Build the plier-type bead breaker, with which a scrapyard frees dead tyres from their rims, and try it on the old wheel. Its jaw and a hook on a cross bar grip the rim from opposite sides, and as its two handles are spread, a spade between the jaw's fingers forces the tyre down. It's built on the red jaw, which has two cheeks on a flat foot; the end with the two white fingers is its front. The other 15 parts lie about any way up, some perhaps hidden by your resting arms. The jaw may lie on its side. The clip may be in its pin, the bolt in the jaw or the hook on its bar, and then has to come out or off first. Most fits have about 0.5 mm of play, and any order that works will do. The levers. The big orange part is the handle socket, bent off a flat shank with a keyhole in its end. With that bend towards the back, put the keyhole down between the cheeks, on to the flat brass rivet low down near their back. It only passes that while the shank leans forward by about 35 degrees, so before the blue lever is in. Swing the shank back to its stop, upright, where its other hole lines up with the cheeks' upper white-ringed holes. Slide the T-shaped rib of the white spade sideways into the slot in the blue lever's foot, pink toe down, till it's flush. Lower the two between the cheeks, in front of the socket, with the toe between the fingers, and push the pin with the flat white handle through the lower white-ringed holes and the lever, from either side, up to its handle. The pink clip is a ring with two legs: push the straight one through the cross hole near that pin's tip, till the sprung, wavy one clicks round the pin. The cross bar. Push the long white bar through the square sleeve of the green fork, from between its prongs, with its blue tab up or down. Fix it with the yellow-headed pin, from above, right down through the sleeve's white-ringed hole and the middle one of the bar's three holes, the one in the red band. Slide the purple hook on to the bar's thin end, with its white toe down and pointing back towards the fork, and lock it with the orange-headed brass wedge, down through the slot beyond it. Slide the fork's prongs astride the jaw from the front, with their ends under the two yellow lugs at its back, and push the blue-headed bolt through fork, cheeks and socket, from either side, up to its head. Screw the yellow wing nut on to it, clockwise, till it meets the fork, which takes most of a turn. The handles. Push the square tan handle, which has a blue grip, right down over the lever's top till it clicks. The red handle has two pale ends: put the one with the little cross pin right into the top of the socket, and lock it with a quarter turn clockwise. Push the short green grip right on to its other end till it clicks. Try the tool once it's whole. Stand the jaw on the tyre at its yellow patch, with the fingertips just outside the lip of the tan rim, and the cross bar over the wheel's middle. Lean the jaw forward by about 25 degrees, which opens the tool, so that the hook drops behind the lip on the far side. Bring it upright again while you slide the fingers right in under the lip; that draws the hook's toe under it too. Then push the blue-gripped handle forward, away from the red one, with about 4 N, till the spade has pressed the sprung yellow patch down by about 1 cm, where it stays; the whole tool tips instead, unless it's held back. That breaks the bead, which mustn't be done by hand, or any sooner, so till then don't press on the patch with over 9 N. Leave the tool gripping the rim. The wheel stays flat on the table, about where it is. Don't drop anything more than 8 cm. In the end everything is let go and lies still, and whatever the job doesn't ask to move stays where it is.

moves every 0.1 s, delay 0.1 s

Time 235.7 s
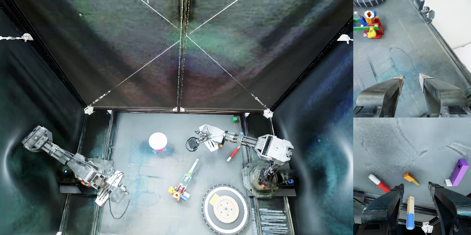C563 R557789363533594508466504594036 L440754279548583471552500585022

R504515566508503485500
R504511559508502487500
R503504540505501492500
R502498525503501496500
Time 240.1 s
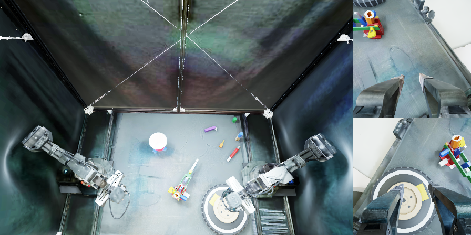C563 R554747271447579470452500588036 L440754279548583471552500585022

R500513494501499496500
R499513494501499496500
R499512494501499496500
R500510495
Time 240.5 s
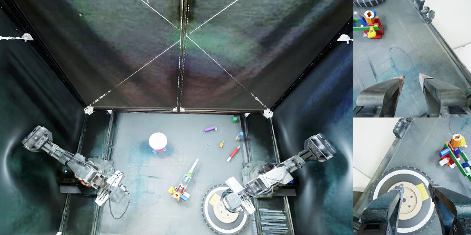C563 R554749271448580471451501587036 L440754279548583471552500585022

R500507497
R500503498
R500502499
R500501500
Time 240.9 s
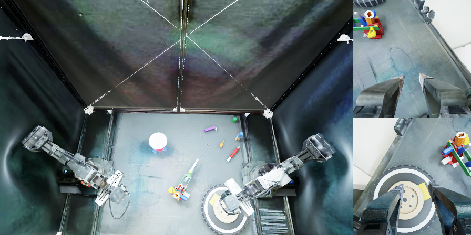C563 R554750270450581471451501587036 L440754279548583471552500585022

hold
hold
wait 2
R500510524503502494500
R500519548506502488500
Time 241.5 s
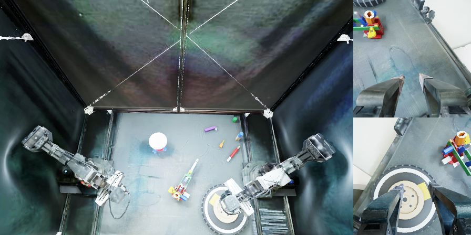C563 R555752273453584472450501586036 L440754279548583471552500585022

R499526567507505483500
R501527570507506482500
R503527567506505482500
R503525566506504482500
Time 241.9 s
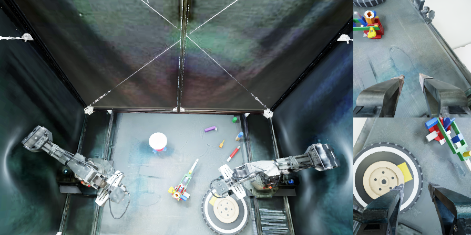C563 R555761294469593481454502589036 L440754279548583471552500585022

R502523567507504482500
R501521568507505483500
R501521568507504483500
R500521569508504484500
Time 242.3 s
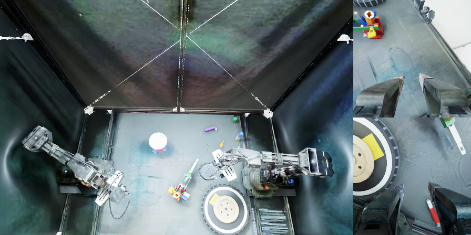C563 R556770317490599490458505591036 L440754279548583471552500585022

R500520570508503484500
R501520570508503484500
R502521570508503483500
R501520571508503483500
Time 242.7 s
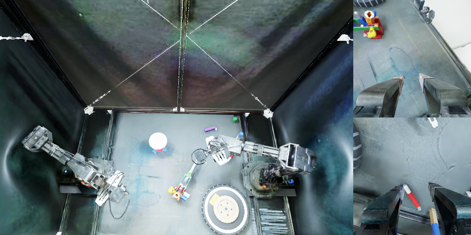C563 R556779340511599499462505592036 L440754279548583471552500585022

R502520571508503483500
R503519572509503483500
R503519572509503483500
R503518572509503484500
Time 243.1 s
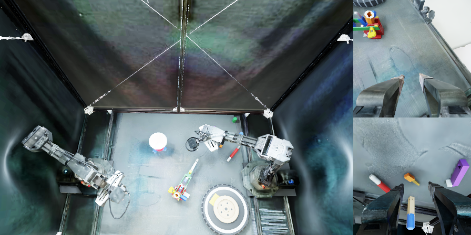C563 R557789363533594508466504594036 L440754279548583471552500585022

R505515565508503485500
R505512559507503487500
R504504540505502492500
R503498525503501496500
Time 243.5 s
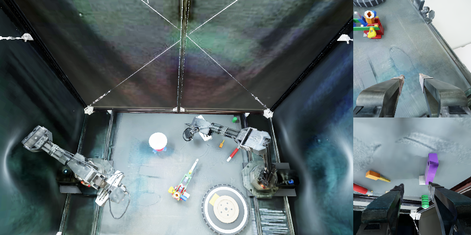C563 R557796381548587513469503595036 L440754279548583471552500585022

R502492514
R502491510
R502490507
R502489507
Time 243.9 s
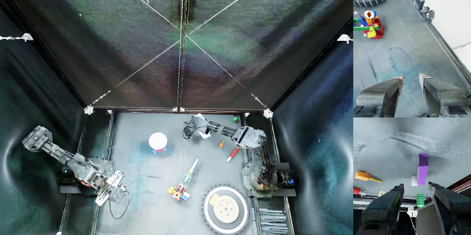C563 R557797383550586514469503595036 L440754279548583471552500585022

R502489507
R503490507
R502491506
R501493504
R499493502
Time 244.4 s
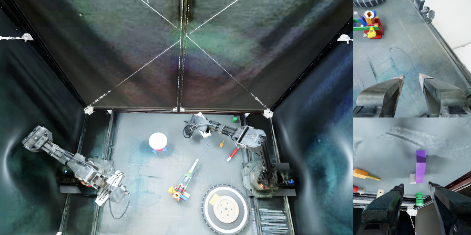C563 R558796384550586514470502595036 L440754279548583471552500585022

R499495501
R499497500
hold
hold
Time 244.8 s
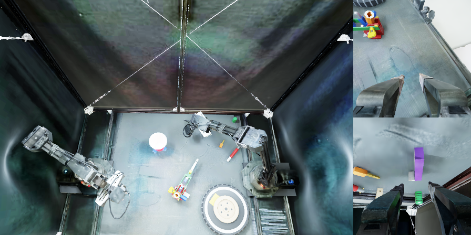C563 R558794384549586514469502595036 L440754279548583471552500585022

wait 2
R499491478498499506500
R498483456495498512500
R498478438493497515500
R497479429492496516500
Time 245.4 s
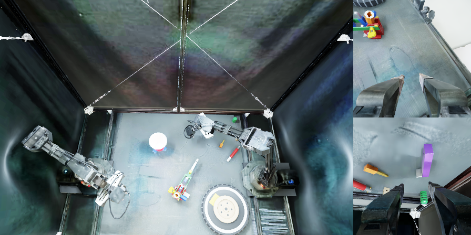C563 R558788374538592512469501595036 L440754279548583471552500585022

R497481427491496516500
R499481428491496516500
R500483428491497516500
R500483427490497516500
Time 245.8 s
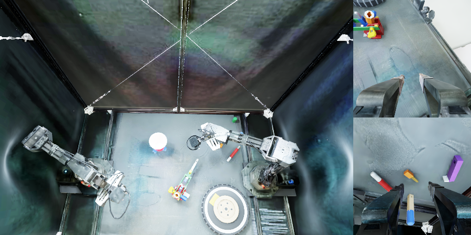C563 R556778351517598505464501593036 L440754279548583471552500585022

R500484428490497516500
R500483428490497516500
R500484428490497515500
R499484428490497515500
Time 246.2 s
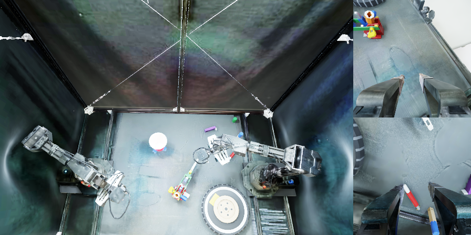C563 R556768325491599495460501592036 L440754279548583471552500585022

R499485428490497514500
R499485428490496514500
R499485429491496514500
R499485430491496514500
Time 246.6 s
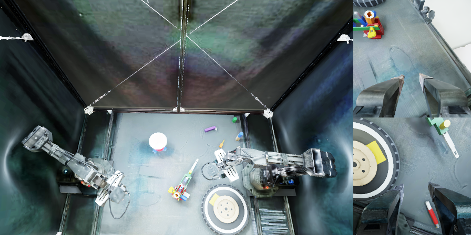C563 R555759301470594485457501590036 L440754279548583471552500585022

R500486430491496514500
R499486430491496514500
R499487436492496513500
R499490441493496511500
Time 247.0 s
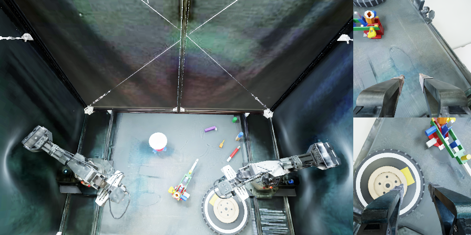C563 R555750278452584474454501589036 L440754279548583471552500585022

R499497460496497506500
R499504474499498502500
R497508488
R498510493
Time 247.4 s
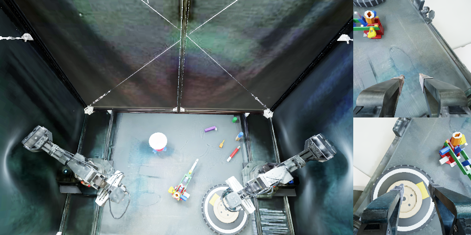C563 R555748271448580471452501588036 L440754279548583471552500585022

R497511495
R498511494
R498511494
R498511495
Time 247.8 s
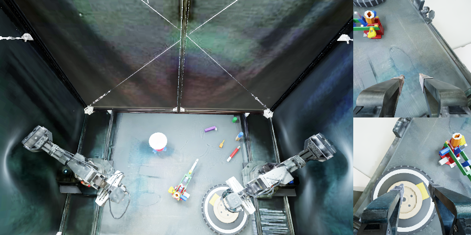C563 R555748271448580471452501588036 L440754279548583471552500585022

R499509496
R499506497
R500504498
R500503499
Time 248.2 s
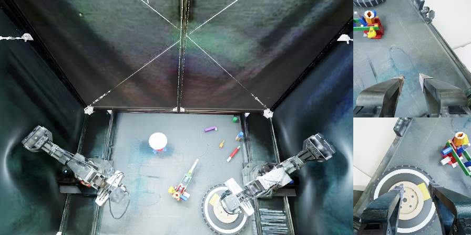C563 R554750270449581471452501588036 L440754279548583471552500585022

R501502500
hold
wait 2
R501510524503501494500
R501520548506502488500
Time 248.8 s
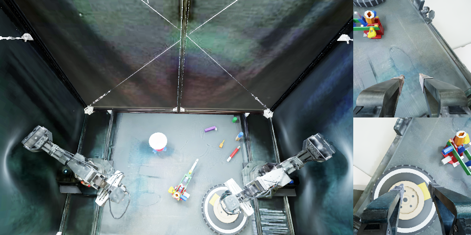C563 R555752273453584472450501587036 L440754279548583471552500585022

R499526567507504484500
R500527570507505482500
R502527567507505481500
R503525566507505482500
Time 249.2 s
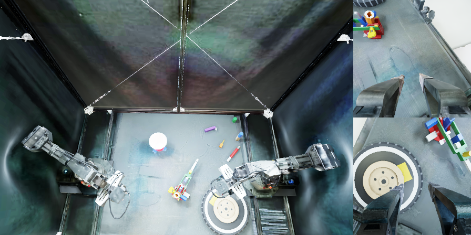C563 R555761294469593482454502589036 L440754279548583471552500585022

R501522566506504483500
R500520567507504484500
R500521568507504483500
R500520568508503483500
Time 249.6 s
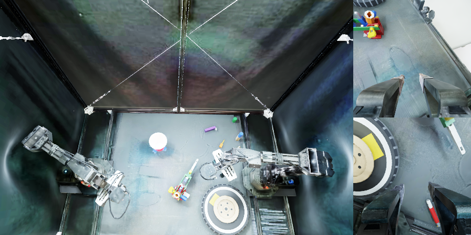C563 R556770317490599491458504591036 L440754279548583471552500585022

R500520569508503484500
R500520570508503484500
R501521571508503484500
R501520571508503484500
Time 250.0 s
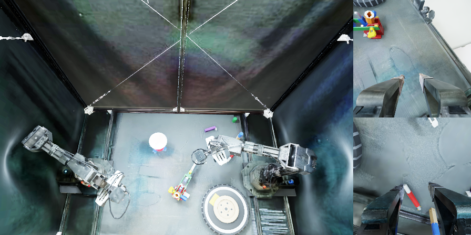C563 R557779340511599499462505592036 L440754279548583471552500585022

R502520571509503483500
R502519571509503483500
R503519571509503483500
R503518572509503483500
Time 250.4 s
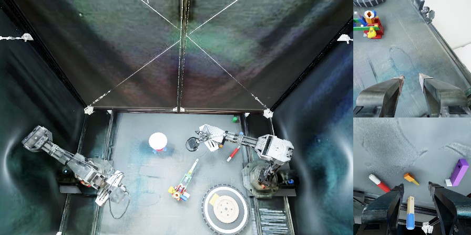C563 R557788363533594508466504594036 L440754279548583471552500585022

R503515565508502485500
R503512559507502487500
R503504540505501492500
R502498525504501496500
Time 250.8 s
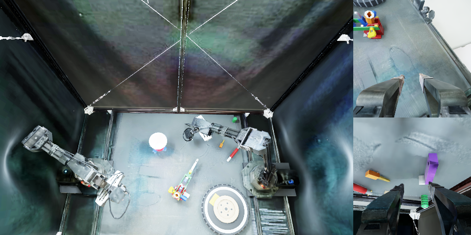C563 R557796381549586514468503595036 L440754279548583471552500585022

R501493514
R501491509
R501491507
R502490507
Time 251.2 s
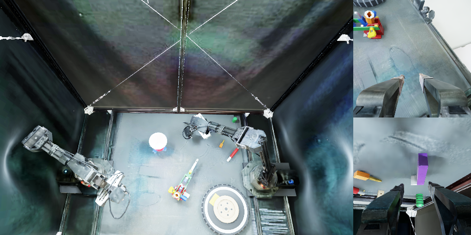C563 R557796383550586515468502595036 L440754279548583471552500585022

R501492505
R501493503
R499494502
R499495501
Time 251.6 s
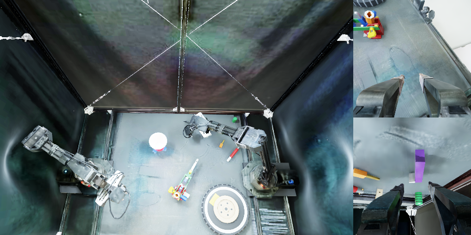C563 R558795384550586515469501595036 L440754279548583471552500585022

R500497500
R500498500
hold
hold
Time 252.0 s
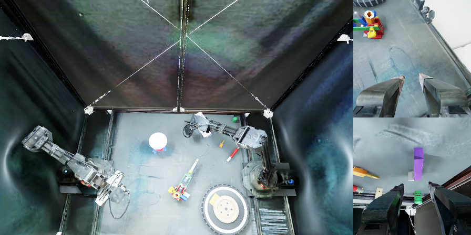C563 R557794384549586516469501595036 L440754279548583471552500585022

hold
R500491478497499506500
R499483456494498512500
R497478438492497515500
R496479429491496516500
R496480426491495517500
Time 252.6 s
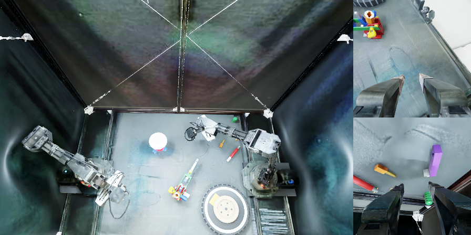C563 R557786369533594510467501595036 L440754279548583471552500585022

R497480427491496517500
R498481428491496516500
R498482427490496516500
R498482426490497516500
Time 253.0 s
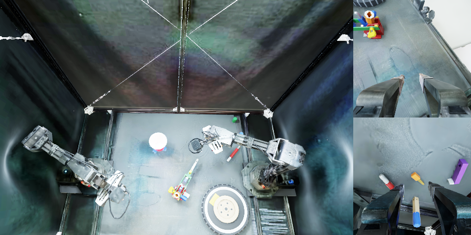C563 R556775342508600502462501593036 L440754279548583471552500585022

R498483427490497516500
R498483427490497515500
R499483428490497515500
R498483428490496515500
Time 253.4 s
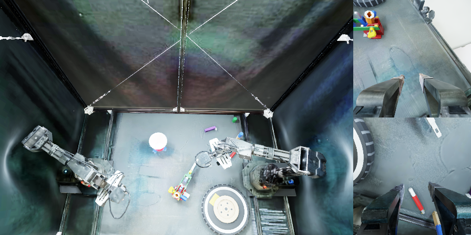C563 R556767322489599494459501591036 L440754279548583471552500585022

R498484428490496515500
R498484428490496514500
R498484429491496514500
R499484429491496514500
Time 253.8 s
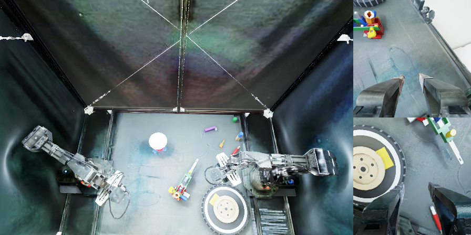C563 R555757295465592482456501590036 L440754279548583471552500585022

R499484429491496514500
R499486435492496513500
R499488440493496511500
R498495458496496507500
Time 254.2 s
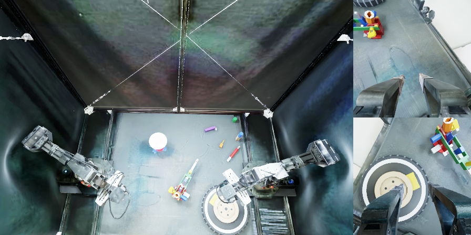C563 R555749275450582472453501588036 L440754279548583471552500585022

R498502473498497503500
R497506488
R498509492
R499510493
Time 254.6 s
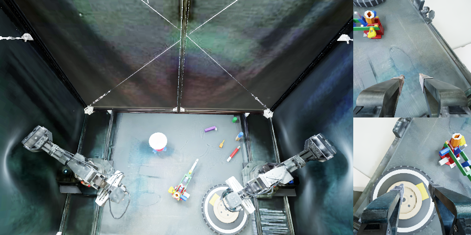C563 R554748271447580470452501588036 L440754279548583471552500585022

R499511493501499497500
R499510494501499497500
R499511494500499497500
R499509495
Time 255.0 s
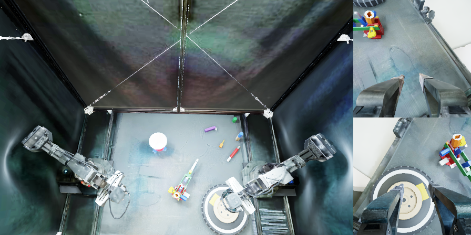C563 R554749271448580470451501587036 L440754279548583471552500585022

R500507497
R500503498
R500502499
hold
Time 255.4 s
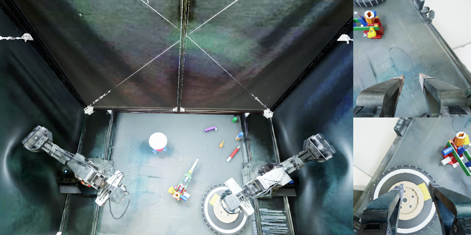C563 R554750270449581470451502587036 L440754279548583471552500585022

hold
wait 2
R500510524503502494500
R500520548507503487500
R500526567508505483500
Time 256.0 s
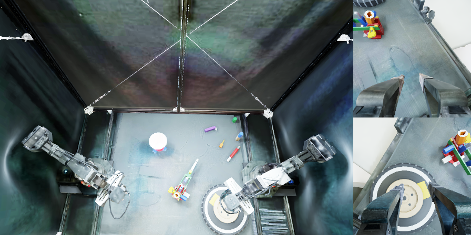C563 R554753276454585473450501587036 L440754279548583471552500585022

R501526569507505482500
R503525567506505482500
R503524565506505482500
R501521565507505483500
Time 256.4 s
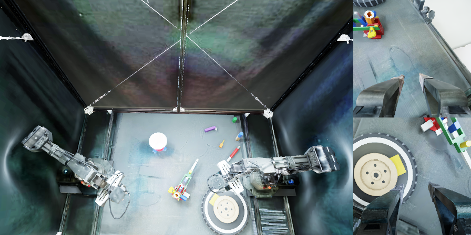C563 R556764300474595484455503589036 L440754279548583471552500585022

R500520566507504483500
R500519567507503483500
R500520569508504483500
R501520569508504484500
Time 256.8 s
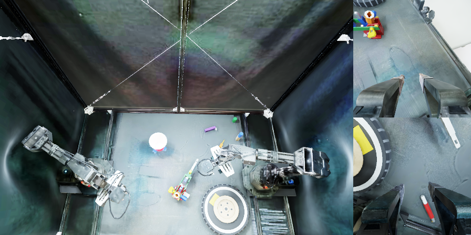C563 R556773323496600493459505591036 L440754279548583471552500585022

R501520568508503484500
R501519570508503484500
R501520570508503483500
R501519570509503483500
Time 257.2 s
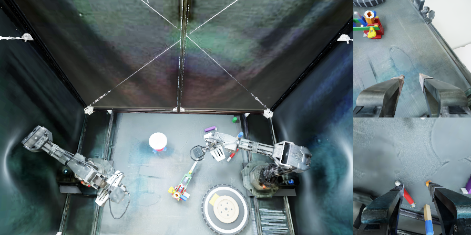C563 R557782346517599502463505593036 L440754279548583471552500585022

R502519570509503483500
R502519570509503484500
R503518571509503484500
R503514564508503485500
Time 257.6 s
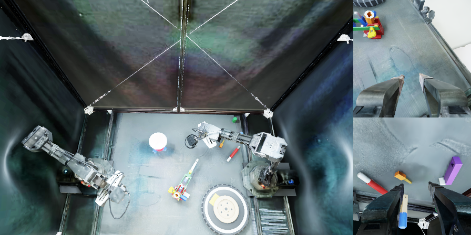C563 R557792371540591511467504594036 L440754279548583471552500585022

R503511557508502487500
R503504539506502492500
R502497525504501496500
R501492513
